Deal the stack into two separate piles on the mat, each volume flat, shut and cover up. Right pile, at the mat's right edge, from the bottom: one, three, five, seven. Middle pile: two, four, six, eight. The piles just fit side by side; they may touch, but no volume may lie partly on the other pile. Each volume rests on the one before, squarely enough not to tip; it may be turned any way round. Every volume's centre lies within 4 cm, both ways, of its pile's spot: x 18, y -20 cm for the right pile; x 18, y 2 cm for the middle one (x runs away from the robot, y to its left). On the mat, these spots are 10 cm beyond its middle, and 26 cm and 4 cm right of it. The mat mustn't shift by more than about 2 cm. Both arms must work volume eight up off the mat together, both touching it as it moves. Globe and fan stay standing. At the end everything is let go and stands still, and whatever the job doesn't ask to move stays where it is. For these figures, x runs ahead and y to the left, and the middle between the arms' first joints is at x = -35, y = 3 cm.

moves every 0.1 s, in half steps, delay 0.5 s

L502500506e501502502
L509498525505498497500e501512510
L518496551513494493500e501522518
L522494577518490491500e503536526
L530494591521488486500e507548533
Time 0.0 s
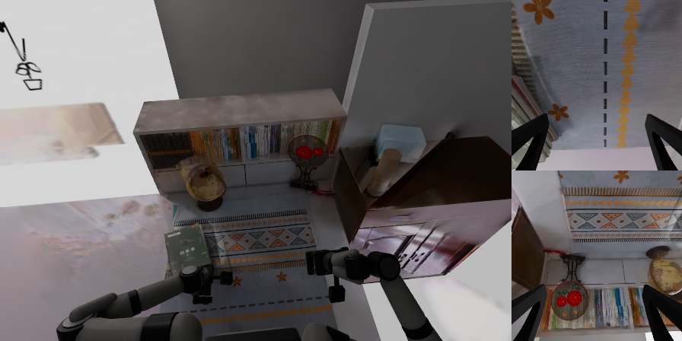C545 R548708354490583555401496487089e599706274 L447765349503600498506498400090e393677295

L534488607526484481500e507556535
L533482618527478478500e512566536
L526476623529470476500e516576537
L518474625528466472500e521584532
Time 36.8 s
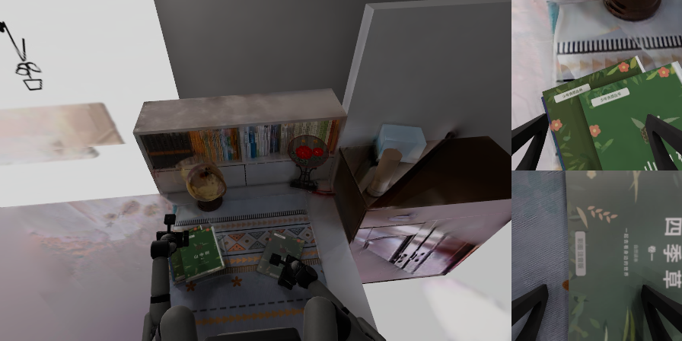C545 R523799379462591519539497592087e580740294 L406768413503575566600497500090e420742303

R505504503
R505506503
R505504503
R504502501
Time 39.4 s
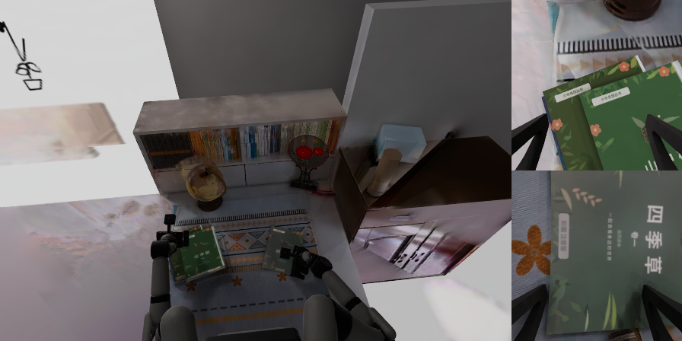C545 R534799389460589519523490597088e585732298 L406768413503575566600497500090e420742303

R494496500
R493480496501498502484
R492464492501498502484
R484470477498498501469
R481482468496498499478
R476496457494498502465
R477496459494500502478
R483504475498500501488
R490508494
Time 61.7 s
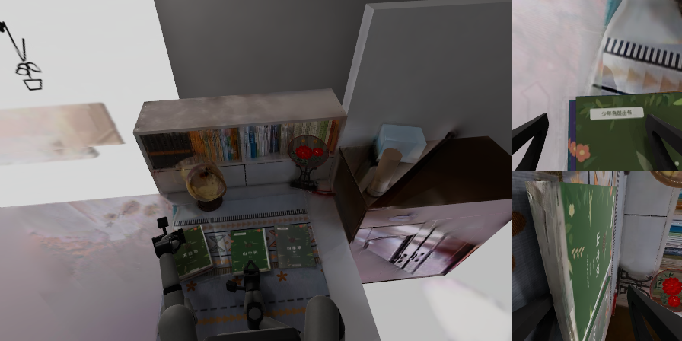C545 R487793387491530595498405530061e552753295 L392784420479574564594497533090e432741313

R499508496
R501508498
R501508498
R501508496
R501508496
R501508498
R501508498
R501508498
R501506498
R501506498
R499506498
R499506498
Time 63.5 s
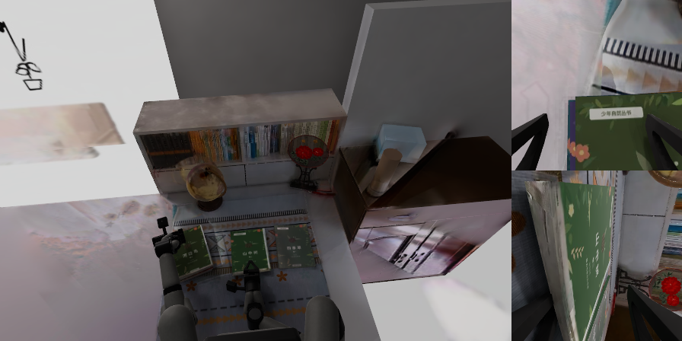C545 R487792387491529595498404529061e553752296 L392783420480574564594497533090e432741313

R499500502481500499500
R500494506466500496500
R499494504457498495500
R501488504464498495500
R503488479481500497500
R503484458
R498488451
R498486461
R501486471
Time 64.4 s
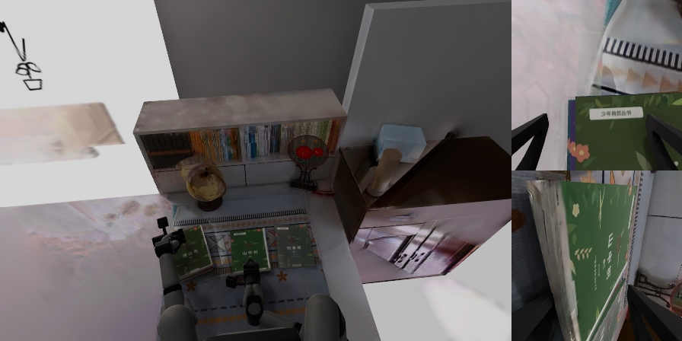C545 R488794388493554584495416554060e556749300 L392783420480574564594497533090e432741313

R498486478
R494472479511494503500
R490456478519490503500
R490464486515492502500
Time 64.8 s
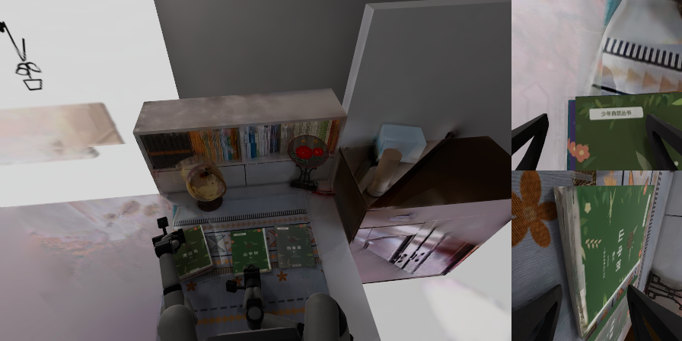C545 R489794380494557582495418557060e559747301 L392783420480574564594497533090e432741313

R491478496509496502500
R495480503507500502500
R495480503507500502500
R495480503
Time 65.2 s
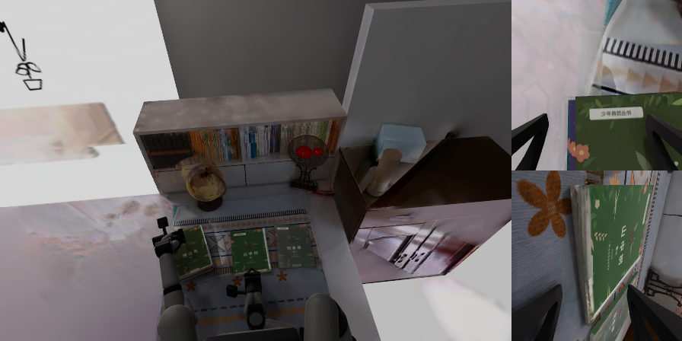C545 R489791376491553584494415553060e561747299 L392783420480574564594497533090e432741313

R495480503
R497486503
R496492501
R498494501
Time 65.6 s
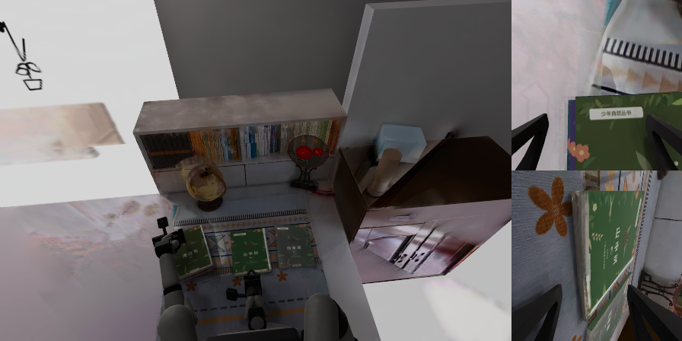C545 R489791374490552585494415552060e562747298 L392783420480574564594497533090e432741313

R498496501
hold
hold
hold
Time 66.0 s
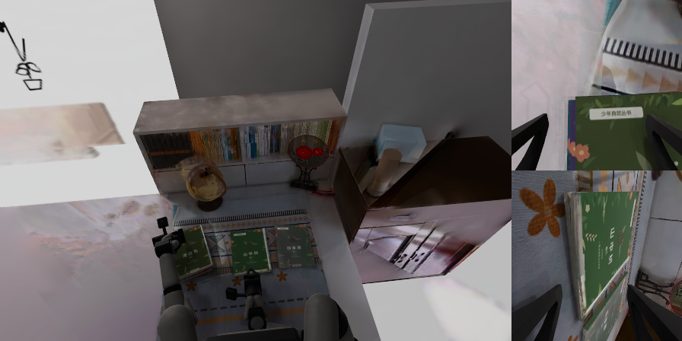C545 R488789375490550586494414550060e562747298 L392783420480574564594497533090e432741313

R469496494502494501500 L510514497
R441492487507490502500 L517530495
R454496489504492501500 L514528492
R455498495506492500494 L515526488
R443500494508490500494 L517520485
R450500492504492501500 L514514490
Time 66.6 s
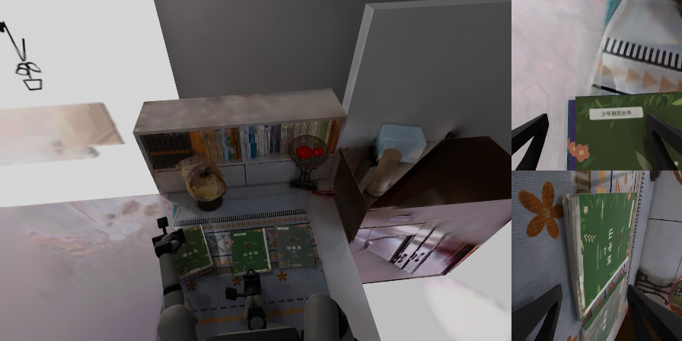C545 R486788375489549586494413549060e561747298 L392784420480574564594497533090e433742313

R450496497505494503500 L522512488
R441502497509492502500 L528508487e530518488
R424504493509488502500 L537514482e536522487
R421504492507486502500 L539514482
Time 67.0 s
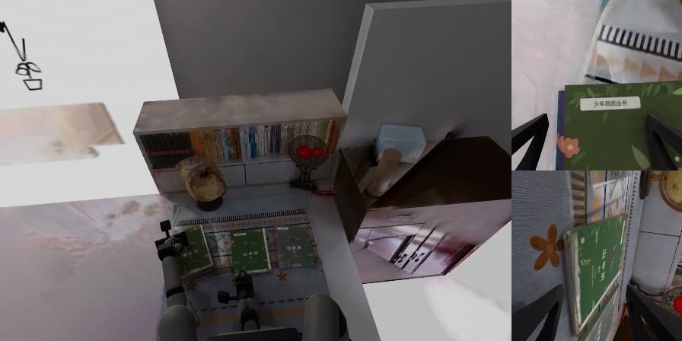C545 R475787372483545588492411544054e556749298 L395788418480574564594496533090e435744311

R423504499507488502500 L534514481
R422506504509488504500 L539514482
R453506504505494503500 L528512487
R459508509504494501500 L528512487
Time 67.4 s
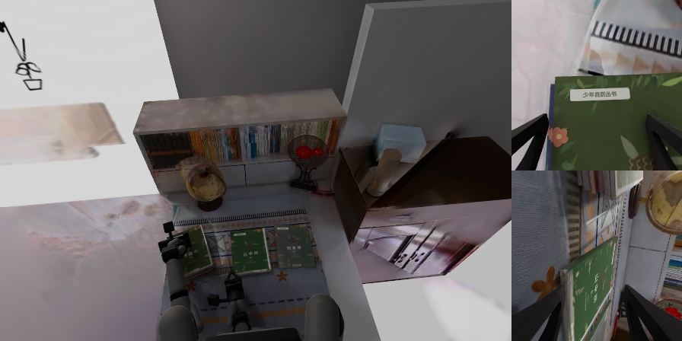C545 R464786372477539589491408538054e548751299 L400788417480573565594497533090e438747309

R446512514506492500500 L529508486e533512491
R457510511504494501500 L528514487e531510494
R483502505 L532514488
R503504503 L534510487
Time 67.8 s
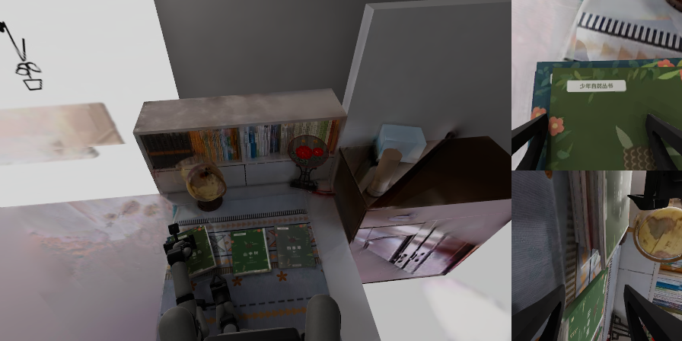C545 R449787371467534588489406532054e538753300 L406788414481573565594496533090e443749307

R505506503 L539514482
R505506503e500498506 L524512488e514508490
R505506505 L521512486
R505506503e499498504 L516508492e504504493
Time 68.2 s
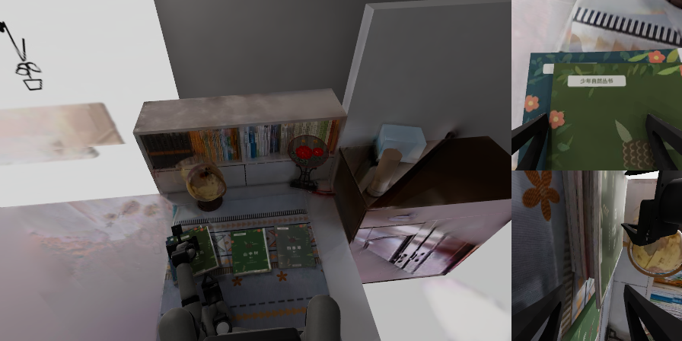C545 R441787372464530588489405528054e533753300 L409788413479573565594497534090e447751305

R502502501 L522512488
Re499500502 L512508491e502504493
L519512487
L512496491
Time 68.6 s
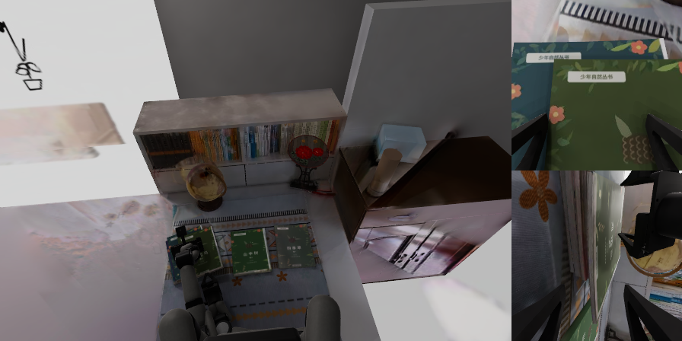C545 R442788372464530588489405528054e532753300 L414788411480573565594496533090e449752304

L508486492
L501472496
L496460499
L483456505501510502500
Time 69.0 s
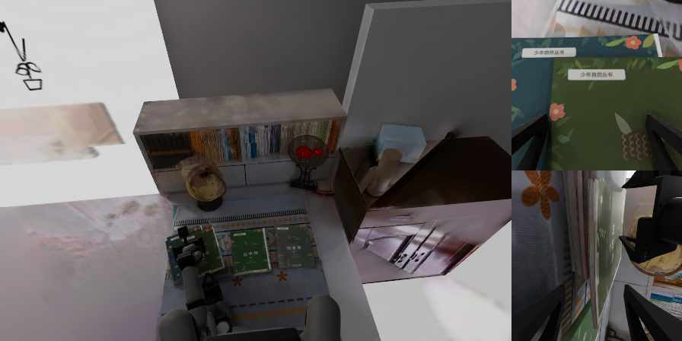C545 R442788373464530588489405528054e532753300 L416788410479573565594497534090e450753303

L474452511501520502500
L461456510501526504500
L465462509501524504500
L471470508501520504500
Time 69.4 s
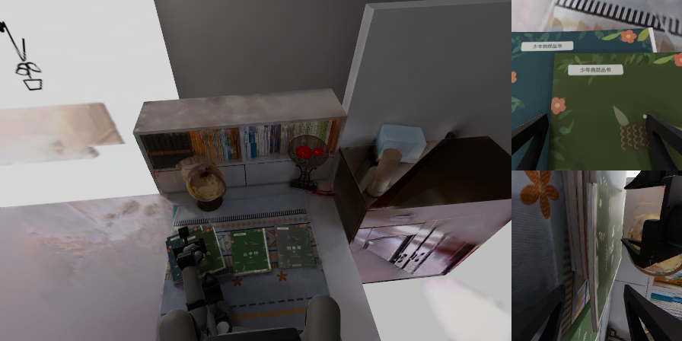C545 R442788373464530588489405528054e532753301 L417785408481575563594496533090e448753302

L483482505501510502500
L486484504501510502500
L488486503500512500500
L485484504501512502500
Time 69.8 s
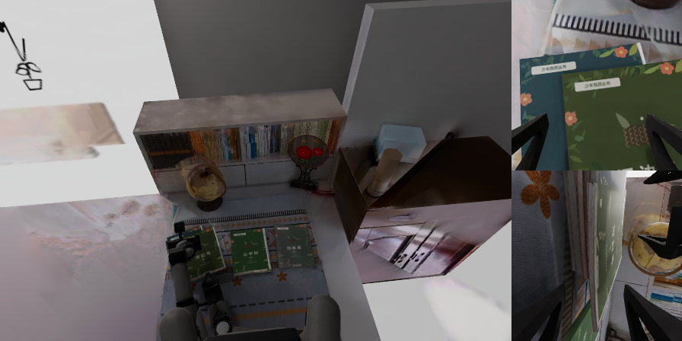C545 R442788373464530588489405528054e532753301 L413778410491575566598496518090e439750303

L487486505501508502500
L489490505501508502500
L491490504501508502500
L491488504501506502500
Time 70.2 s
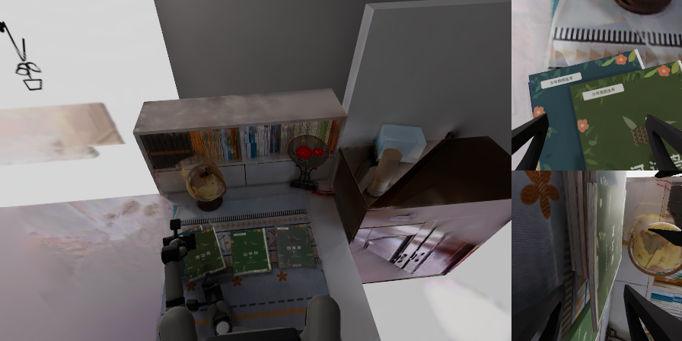C545 R442788373464530588489405528054e532753301 L410774411497574567599496509090e431748302

L491488504501506502500
L493492504501506502500
L495494503
L499496502
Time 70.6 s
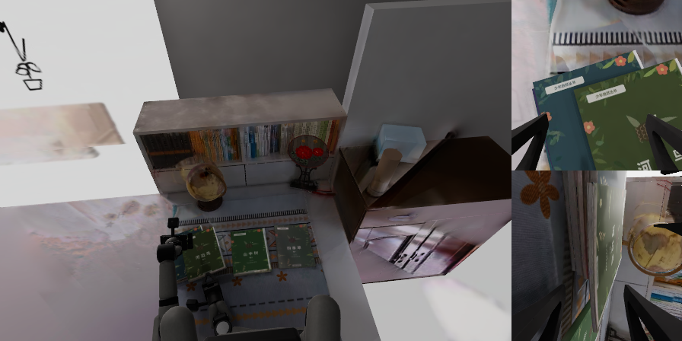C545 R442788373464530588489405528054e532753301 L408772411500575566600496504090e426746302

L501498504
L501498504
L501498504
hold
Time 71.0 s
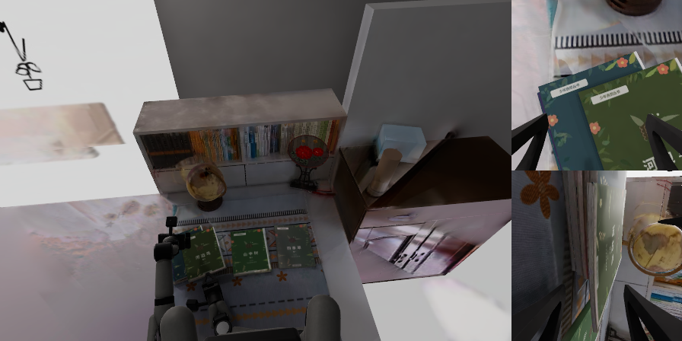C545 R442788373464530588489405528054e532753301 L407771412502575566600497501090e423744302

hold
hold
hold
R489500530
R480500557
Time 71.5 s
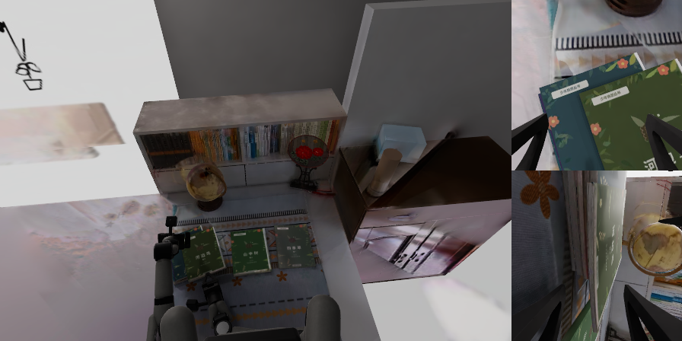C545 R442788373464530588489405528054e532753301 L407771412502575567600497501090e423744302

R482492548
R482484534
R482496527
R489494521498500501484
R496482516501502502484
R493472504501500502479
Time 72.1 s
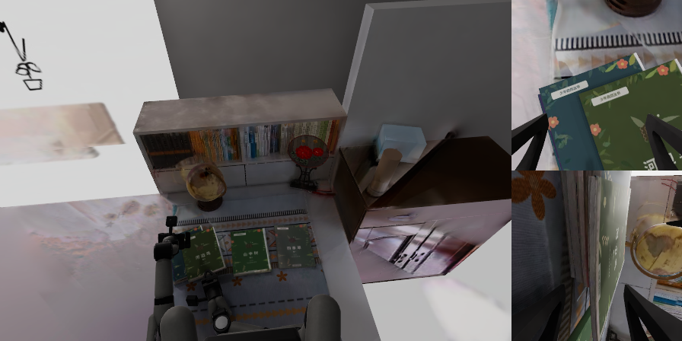C545 R441788381466530589488405528054e529752303 L407771412502575567600497500090e423744302

R495462503498500501489
R495450503500498500481
R497448503501498502488
R499448502502498501481
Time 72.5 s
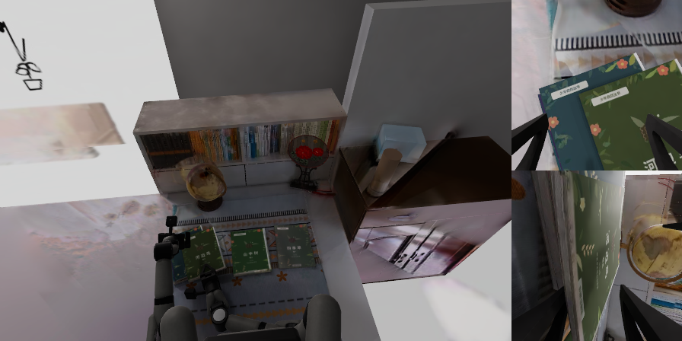C545 R438787383465530589488405528037e527751306 L407771412502575567600497500090e423744302

R496450501502500499489
R495454497499500498494
R497454497500498500495
R498464501501498502495
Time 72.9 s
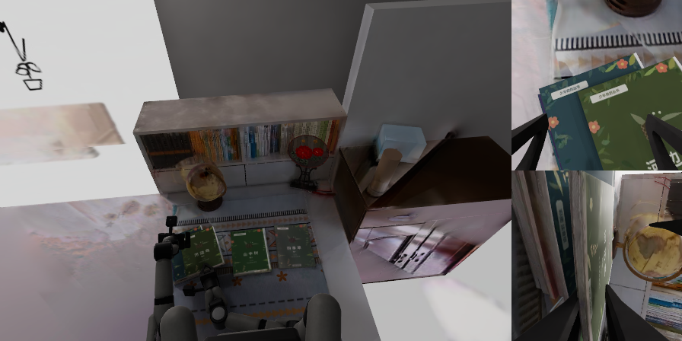C545 R438780384465531588489405529012e528750308 L407771412502575567600497500090e423744302

R499476502
R496484499
R496486499
R494484500
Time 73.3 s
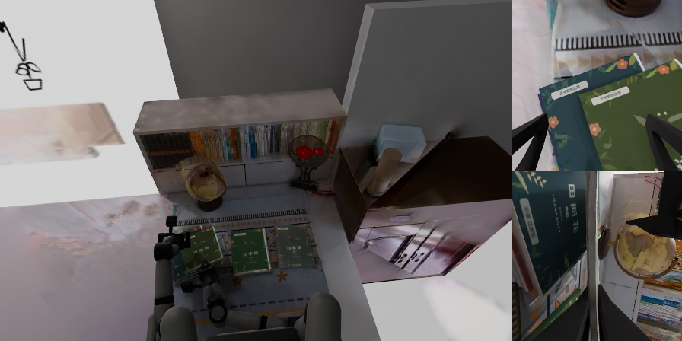C545 R438773384465533588488406531006e530748311 L407771412502575567600497500090e423744302

R496488499
R496492499
R496494501
hold
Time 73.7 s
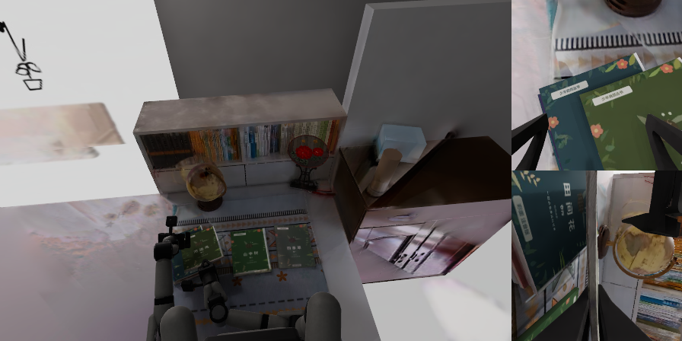C545 R439771384465532588489405530006e531748311 L407771412502575567600497500090e423744302

hold
hold
hold
hold
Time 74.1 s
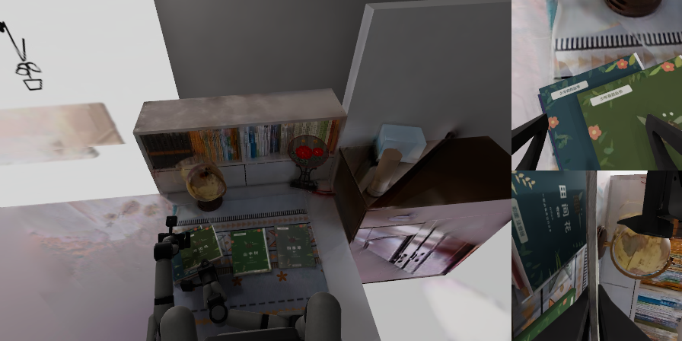C545 R438770384465531588489405529006e531748311 L407771412502575567600497500090e423744302

R532502504499502498495
R562502507499504498495
R572506508501506498495
R574514507499506498495
R577508511498508501495
R573502512501508502495
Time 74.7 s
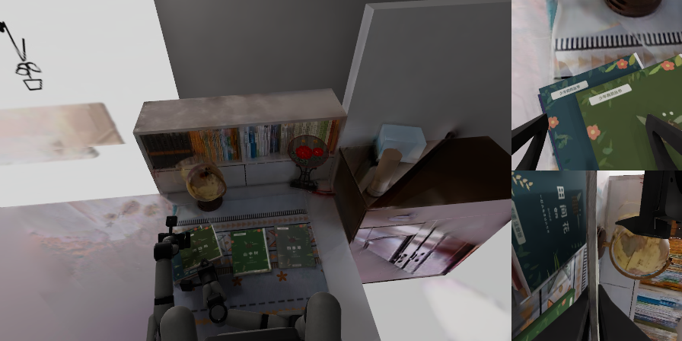C545 R439769384464531588489405529006e533748311 L407771412502575567600497500090e423744302

R573504510502506501495 L482514509499488498500
R579506508502506499495 L465530517499478498500
R574508507500506500495 L464532520501474498500
R572512506498506501495 L466526519502476499500
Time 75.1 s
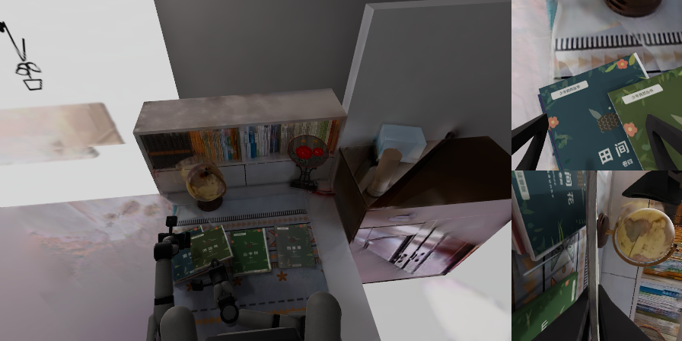C545 R453770385468532589489405530006e543747310 L407771412502575567600497500090e424744303

R574508507 L466526519502476499500
R578508506500506500495 L465528517500476500500
R581512508500506500495 L469528516500478500500
R579510508500506500495 L475524515502480499500
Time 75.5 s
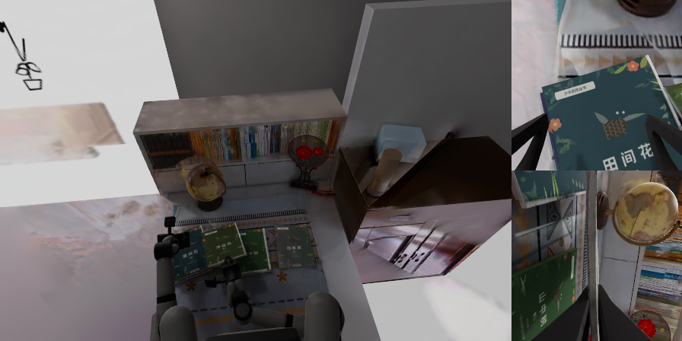C545 R467770387472531591490405530006e554746308 L403776414497575566599495511090e427744306

R578510506500506500495e552476486 L475522515502482499500
R554508502 L482516509500488500500
R555504506 L496514501
R565498510502504501495 L505516497
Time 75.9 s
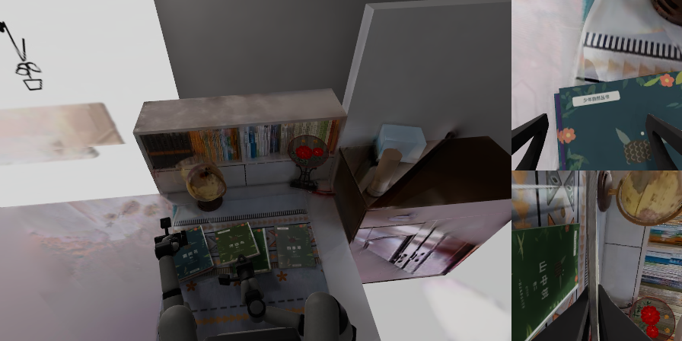C545 R481771389475531591492405530006e563743306 L396782418487575565597495526090e432743311

R584502511504508499495 L509522494
R559510503 L506524490
R556512500498502501495 L509522487
R563508504499504502495 L511516487
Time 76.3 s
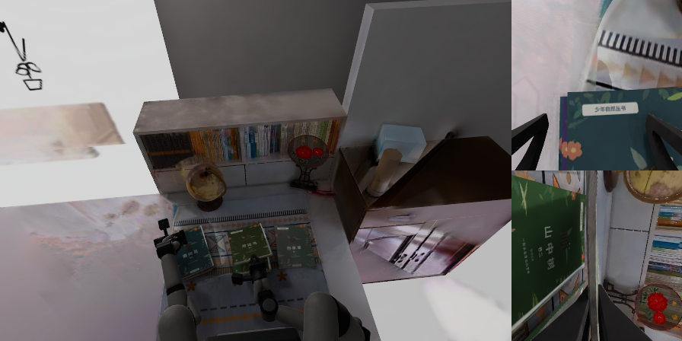C545 R492773390476533591493406532006e572739303 L394787420483575564594494533090e435742314

R583506509502506499495 L514520482
R554506502 L507514488
R549506499501504502495 L511512487
R559506503 L519510487
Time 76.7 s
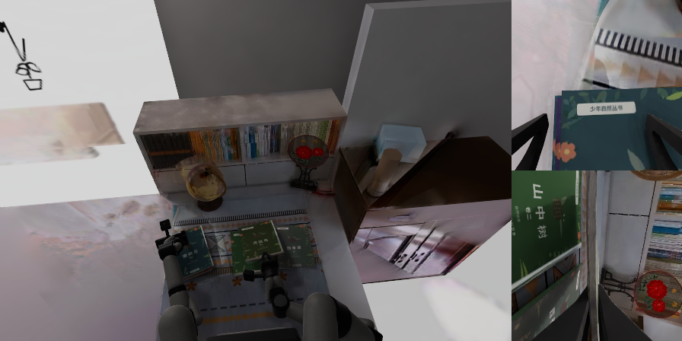C545 R504774392479532592494405532006e579735300 L395789420482574565594493533090e437743313

R576508507502506499495 L525514483
R578510506501506498495 L524514481
R571510504500504500495 L528514480
R556508502 L525514483
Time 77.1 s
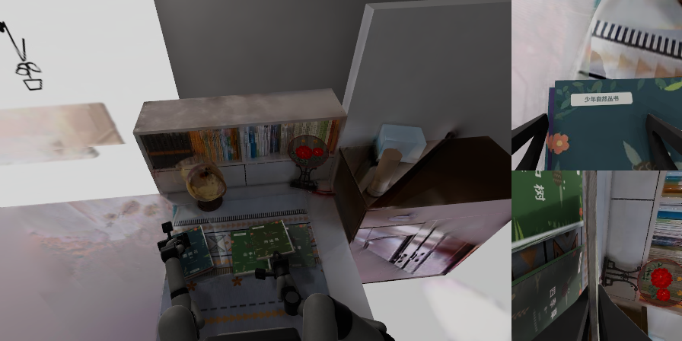C545 R516774394482532593495405531006e584731298 L397790418482574565594494533090e438745312

R554510502500504500495e513496478 L528514482
R557512504501506502495e510502475 L530512482
R545524499500506500495 L538514480
R518534491498504501495 L538514478
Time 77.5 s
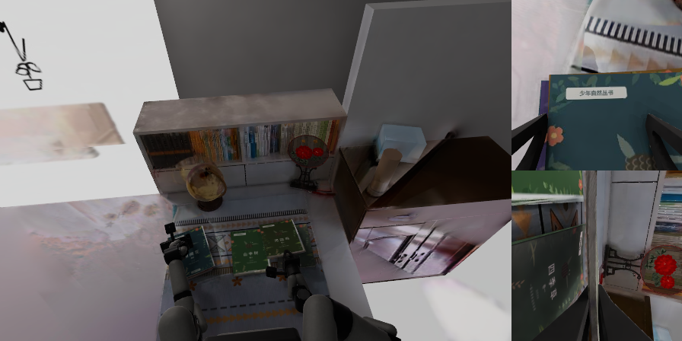C545 R531776396485531594495405531006e589728295 L401790417481573566594494533090e441747309

R509528496 L536514478
R508524498e484532477 L534516479
R503516497498500501514e488526476 L532514479e538512488
R506520492492502500511 L532514479e540510487
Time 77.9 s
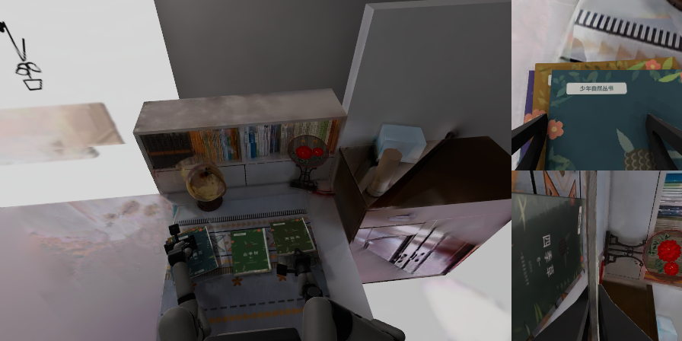C545 R540778397488531594496405531006e591727292 L407790415481573566594494533090e444750307

R500524484484500500525 L534516479
R504526484481500499516 L532512481
R505534486475500498524 L517500485
R508538490470502497516 L503486489
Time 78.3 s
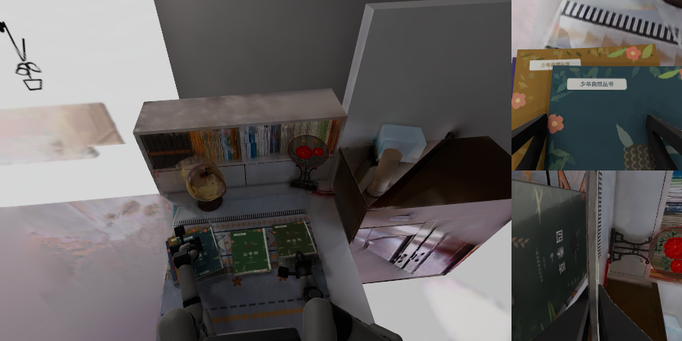C545 R542782397490531595497405531007e589730290 L412790413480573566594495534090e448752304

R503530495472502497523 L496474491
R502522499475500498516 L490462494e508496508
R506512469484500500509 L484462500499506502500e487496507
R511504441494500500500 L481466505500514500500
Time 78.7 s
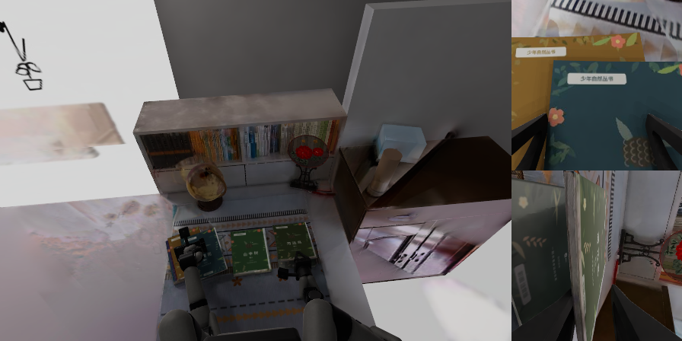C545 R541786395490541591495409541038e589730289 L418790411482573565594494533090e452753303

R512510427 L472470505501516502500
R512518449494502500500 L481484499501508502500
R510500466504502501500 L478478502499516502500
R510484468515502500500 L472468505498526501500
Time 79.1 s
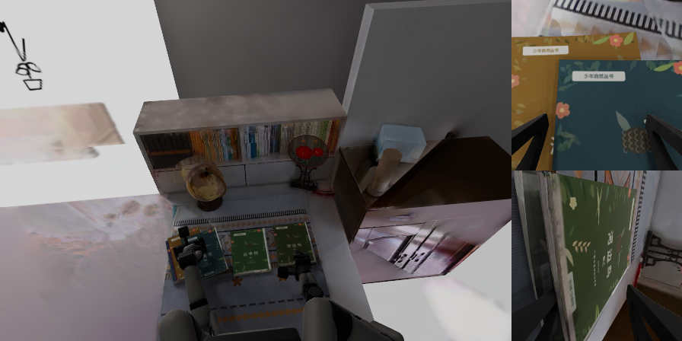C545 R541789395490554583494416554060e591727291 L418785410483575564595494531090e451753303

R509494471506502500500e512482497 L463462508499524504500
R509512479e505488503 L472472505501514504500
R507508494 L486486502501510502500
R505504497 L489492499498508501500
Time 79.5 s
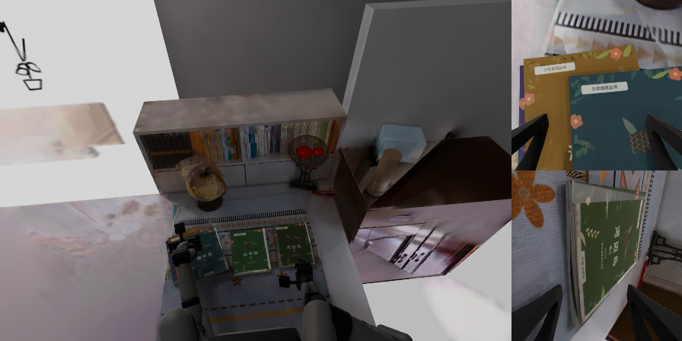C545 R542788386490553584494415552060e594722288 L415781411491575566598494521090e443751303

R505506497 L487494499498508501500
R507506496 L490490503500506500500
R505506497 L490492501500506500500
R503504497 L492492502500506500500
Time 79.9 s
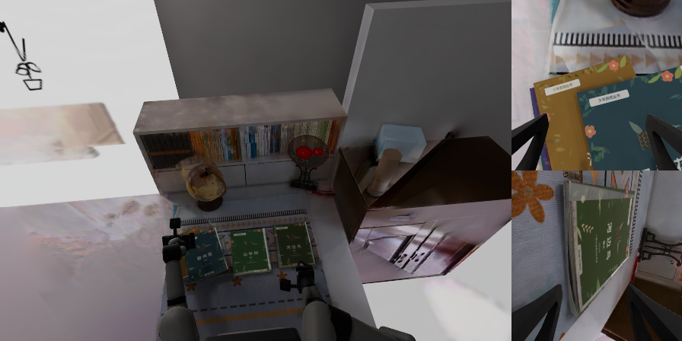C545 R542787382490550586494413550060e595721287 L410774412498574567600496507090e432748303

R501504498 L492492502500506500500
R501504498 L494494502
L496498501
hold
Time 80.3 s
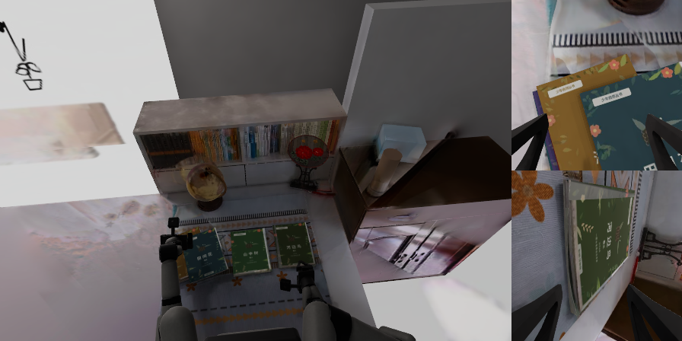C545 R543787382490550586495413550060e596720288 L408773412501575567600497502090e428747303

hold
hold
hold
R472500495502498501500
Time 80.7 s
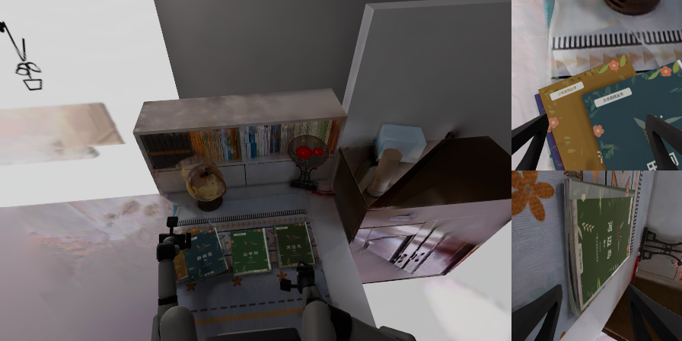C545 R543787382490550586495414550060e595721287 L407773412502575566600497500090e426745303

R441500489504496501500
R430502485502494501500
R433500491502496501500
R433496497504496501500
R432500493502496501500e472530511
R434500492502496501495e472526518
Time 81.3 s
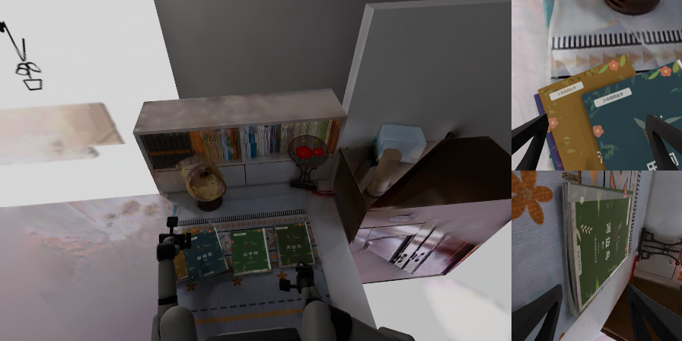C545 R538787381489548587495412548060e594723287 L407773412503575567600497500090e426745303

R432492499506494500495
R434492501504494501500
R433500495502496501500
R431498495504496499500
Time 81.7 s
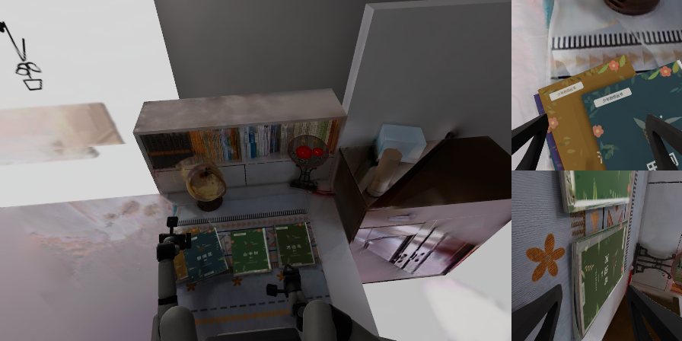C545 R524788377486547587495412547060e588731286 L407773412503575567600497500090e426745303

R432498493
R433496497502496501500
R430496500504494501500
R431500495502494501500e460522521
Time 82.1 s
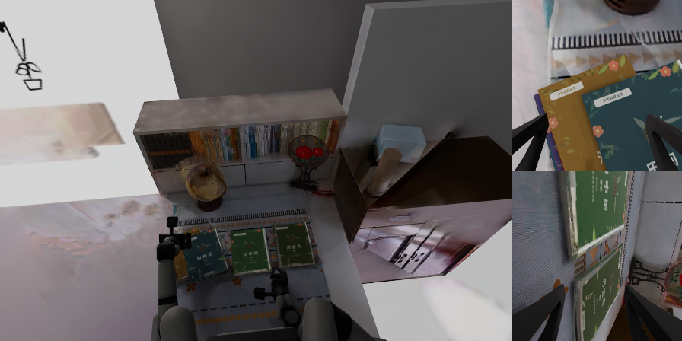C545 R512787377483543589493410543055e581737288 L407773412503575567600497500090e426745303

R431498497502496501500e459520523
R428496502506496500500
R430492502506494500500
R431498497502494501500
